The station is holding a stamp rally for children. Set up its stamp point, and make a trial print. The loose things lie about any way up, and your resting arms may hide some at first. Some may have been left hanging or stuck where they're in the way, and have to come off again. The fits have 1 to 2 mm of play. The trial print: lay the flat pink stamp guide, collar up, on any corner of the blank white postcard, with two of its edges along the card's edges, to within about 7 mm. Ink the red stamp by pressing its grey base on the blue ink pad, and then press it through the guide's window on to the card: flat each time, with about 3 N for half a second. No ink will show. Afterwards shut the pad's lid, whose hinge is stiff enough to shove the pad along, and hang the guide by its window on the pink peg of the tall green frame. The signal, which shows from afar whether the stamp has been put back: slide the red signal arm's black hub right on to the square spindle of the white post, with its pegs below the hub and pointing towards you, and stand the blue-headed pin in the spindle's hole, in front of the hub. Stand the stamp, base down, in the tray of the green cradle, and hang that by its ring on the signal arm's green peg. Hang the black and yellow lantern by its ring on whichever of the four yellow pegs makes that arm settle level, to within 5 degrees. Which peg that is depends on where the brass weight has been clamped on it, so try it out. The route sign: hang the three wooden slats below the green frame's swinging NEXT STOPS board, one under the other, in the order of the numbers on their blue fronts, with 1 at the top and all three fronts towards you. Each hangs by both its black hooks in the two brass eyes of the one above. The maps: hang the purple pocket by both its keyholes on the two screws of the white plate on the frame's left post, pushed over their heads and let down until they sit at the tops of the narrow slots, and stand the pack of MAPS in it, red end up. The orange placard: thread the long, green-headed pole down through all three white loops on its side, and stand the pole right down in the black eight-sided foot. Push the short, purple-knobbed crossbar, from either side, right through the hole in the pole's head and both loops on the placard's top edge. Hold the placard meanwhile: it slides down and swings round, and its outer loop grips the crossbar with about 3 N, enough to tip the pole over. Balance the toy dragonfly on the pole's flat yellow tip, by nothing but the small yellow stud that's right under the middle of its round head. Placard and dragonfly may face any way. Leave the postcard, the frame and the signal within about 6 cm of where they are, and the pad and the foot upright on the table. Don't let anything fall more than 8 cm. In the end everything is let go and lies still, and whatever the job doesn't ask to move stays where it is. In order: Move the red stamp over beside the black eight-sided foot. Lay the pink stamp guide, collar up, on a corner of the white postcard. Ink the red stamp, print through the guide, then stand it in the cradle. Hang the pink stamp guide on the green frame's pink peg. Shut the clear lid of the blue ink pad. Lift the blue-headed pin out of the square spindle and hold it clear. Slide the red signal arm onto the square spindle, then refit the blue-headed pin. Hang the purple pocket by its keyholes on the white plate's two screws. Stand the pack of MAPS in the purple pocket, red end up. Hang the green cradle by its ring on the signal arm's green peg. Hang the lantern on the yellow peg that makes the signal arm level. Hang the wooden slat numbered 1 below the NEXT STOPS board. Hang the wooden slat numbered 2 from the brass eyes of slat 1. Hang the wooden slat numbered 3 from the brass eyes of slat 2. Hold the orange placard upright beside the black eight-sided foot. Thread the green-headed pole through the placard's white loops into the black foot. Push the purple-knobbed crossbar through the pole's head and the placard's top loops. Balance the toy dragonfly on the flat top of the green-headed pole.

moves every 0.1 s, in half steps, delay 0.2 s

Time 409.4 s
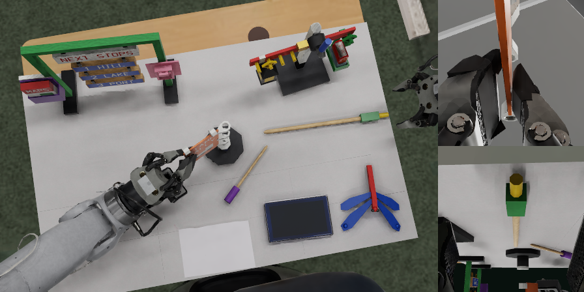C580 R595785318453588493514500401076e621686256 L488745291579473555442497582003e407699218

R462522494500502500466
R459522489498500502478
R473524492
R483524495e484502514
R488524496e483498516
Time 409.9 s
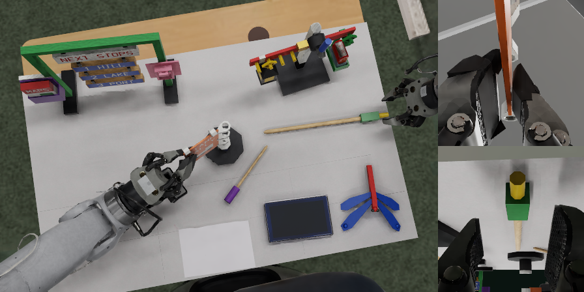C580 R590788318453588494512500401042e620688256 L488745291579473555442497582003e407699218

R494518497
R492514499
R492514499
R496514497
R494512497
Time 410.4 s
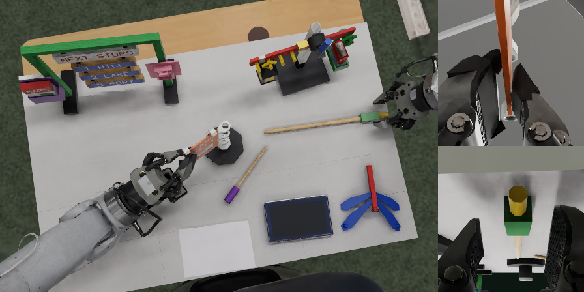C580 R586793317452588494513500401042e617689259 L488745291579473555442497582003e407699218

R494514497e488496510
R494510497e490494511
R502504498
hold
hold
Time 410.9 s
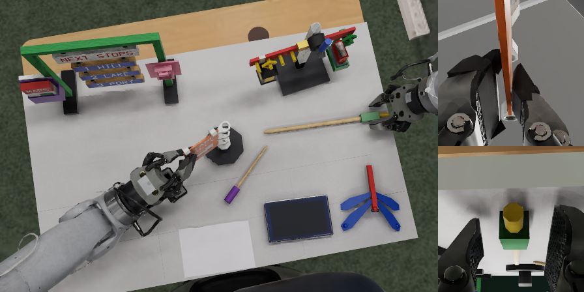C580 R585795316452588493512499401042e615690260 L488745291579473555442497582003e407699218

hold
hold
R500500500500500500460
R500500500500500500460
R500500500500500500472
R500500500500500500482
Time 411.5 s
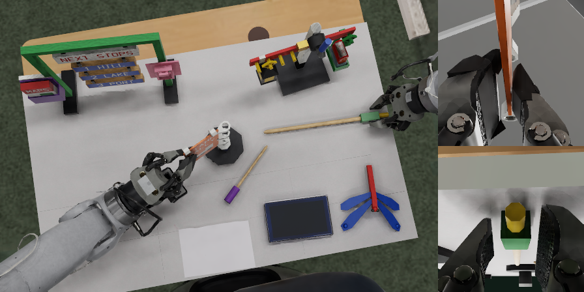C580 R585795317452588493513499401028e615690260 L488745291579473555442497582003e407699218

R500500500500500500482
R500500500500500500482
R500492500
R500482500
R502464500
R502450502
R494420509510490500490
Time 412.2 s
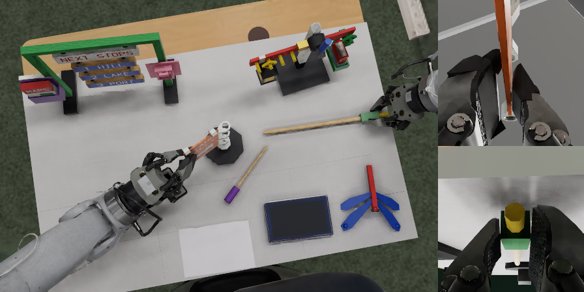C580 R585794316453588493513499401018e616688260 L488745291579473555442497582003e407699218

R486396514520480499490e554424480
R479382519526476500490e550420476
R481384515527476498490
R479388515529476498490
R477388515529474498490
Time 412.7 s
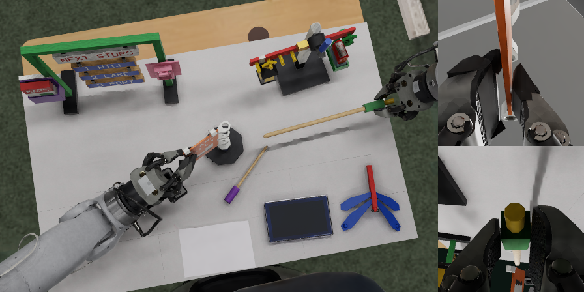C580 R582774318454589497525510404018e626675256 L488745291579473555442497582003e407699218

R473390514529474498490
R472392514529474498490
R470400509529474498490
R470402509528474500490e513462482
R468406509526474500490e510464485
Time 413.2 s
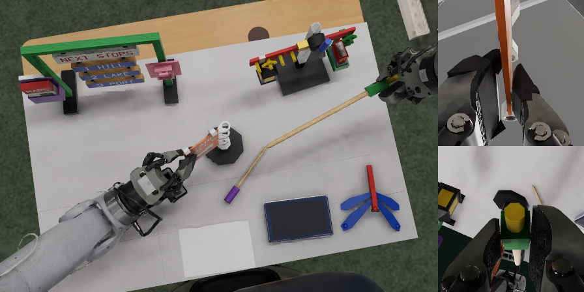C580 R576748322456589508547531417018e634665249 L488745291579473555442497582003e407699218

R472410510529474496490
R467416507529472498490
R467420505529472498490
R467424505529474498490
R465426505529474498490
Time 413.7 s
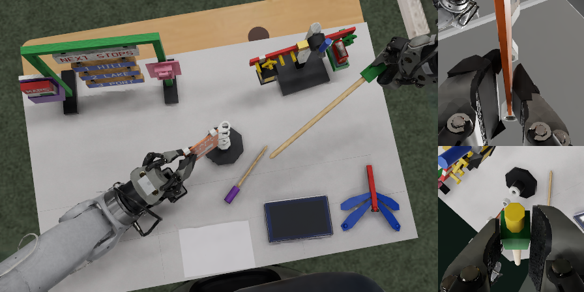C580 R567724324454587520567549444018e636657245 L488745291579473555442497582003e407699218

R465430503527474498490
R465434501527474498490
R464438500529474498490
R462442498529472498490
R478466499516484499490e498482500
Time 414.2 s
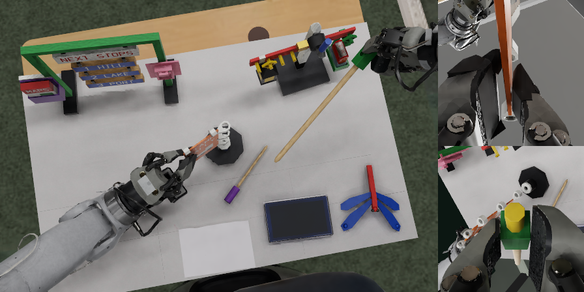C580 R559708325450582529577557472018e637654243 L488745291579473555442497582003e407699218

R492488499e498486500
hold
hold
hold
Re501528504
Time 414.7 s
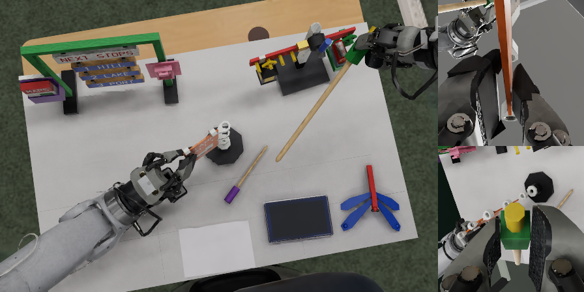C580 R555701325447579532580558488018e637652243 L488745291579473555442497582003e407699218

Re501558508
R500504498e499574508
R502508498e494578509
R512514500e491584509
R518518499495504495490e484596510
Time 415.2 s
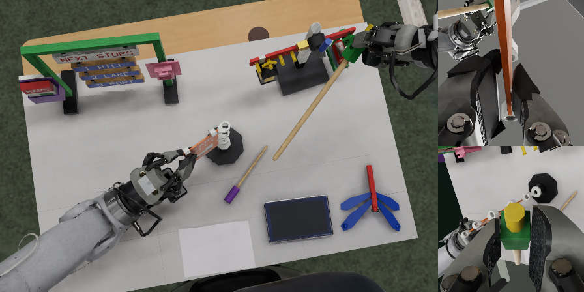C580 R553699325446577533580560491018e637660244 L488745291579473555442497582003e407699218

R518518499495504495490e476610512
R518510501496504497490e467628515
R520510503496506499490e457648517
R524510504496508499490e445666518
R528512504496510501490e430682519
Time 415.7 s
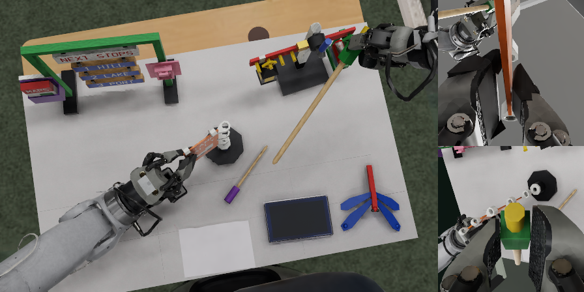C580 R551700324446578531581558493018e635667246 L488745291579473555442497582003e407699218

R531512507495514503490e435674514
R537514508493516503490e440664509
R541516509493518505490e445656503
R547516509493520507490e450646498
R549518510491522507490e454636495
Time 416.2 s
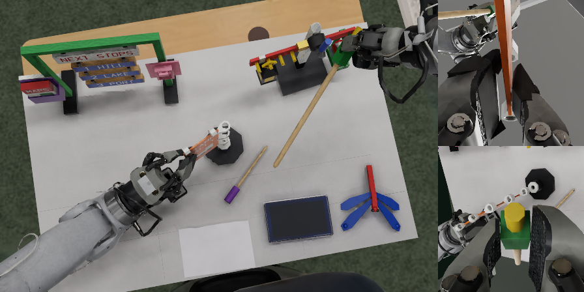C580 R549699324447579530583556498018e633672249 L488745291579473555442497582003e407699218

R553520510491524509490e461626490
R555520511491526509490e466614486
R557522511489526508490e470602483
R555522511489526508490e477592482
R555522511491524509490
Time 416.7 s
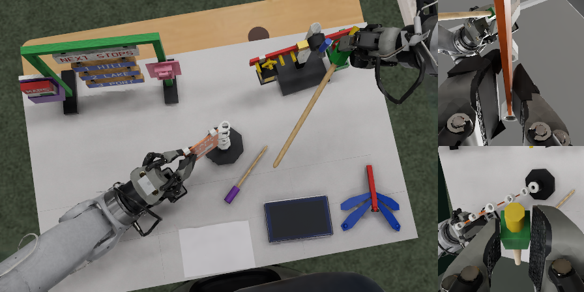C580 R548698324447579530583556500018e629679251 L488745291579473555442497582003e407699218

R553522508491522507490
R547520508491518503490e486556486
R539514508494516501490e481552491
R534514505493516503490
R536516506493516505490
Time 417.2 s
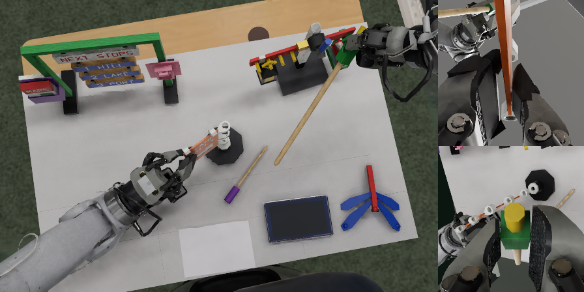C580 R550699324447579531582557496018e628685250 L488745291579473555442497582003e407699218

R540516506493516503490
R532514505496512501490
R520506503498508502490
R512500504
R506500501
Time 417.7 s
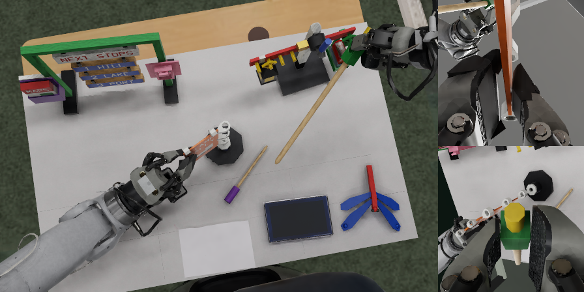C580 R553701325448579532581558490018e627689249 L488745291579473555442497582003e407699218

hold
hold
hold
hold
R486480500510488500490
